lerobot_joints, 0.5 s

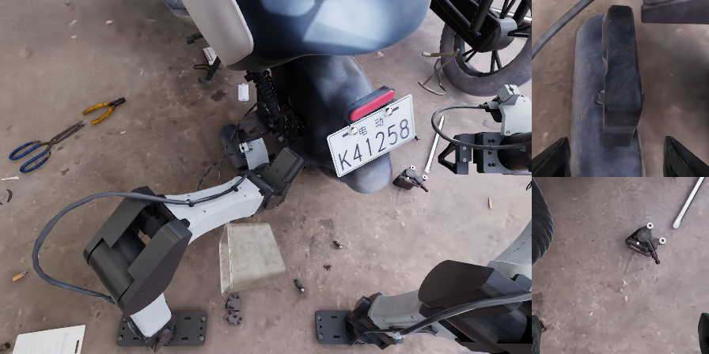R joints -41 91 114 -89 -19 -37, 278 -400 310, 49 1 -87, 0 -100 -1, 98. L joints -43 106 67 -15 -46 -53, 396 19 109, 79 24 -57, 36 -93 12, 58. Camera 1 -1 710, 51 -1 -86, -1 -100 1
{"right_j1.pos": -40.5, "right_j2.pos": 91.5, "right_j3.pos": 113.6, "right_j4.pos": -89.4, "right_j5.pos": -18.9, "right_j6.pos": -36.9, "right_grip.pos": 100, "left_j1.pos": -43.4, "left_j2.pos": 105.9, "left_j3.pos": 66.7, "left_j4.pos": -15.0, "left_j5.pos": -45.7, "left_j6.pos": -52.9, "left_grip.pos": 59}

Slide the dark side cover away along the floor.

{"right_j1.pos": -40.5, "right_j2.pos": 91.5, "right_j3.pos": 113.6, "right_j4.pos": -89.4, "right_j5.pos": -18.9, "right_j6.pos": -36.9, "right_grip.pos": 100, "left_j1.pos": -39.1, "left_j2.pos": 111.7, "left_j3.pos": 68.3, "left_j4.pos": -7.7, "left_j5.pos": -43.0, "left_j6.pos": -48.2, "left_grip.pos": 60}
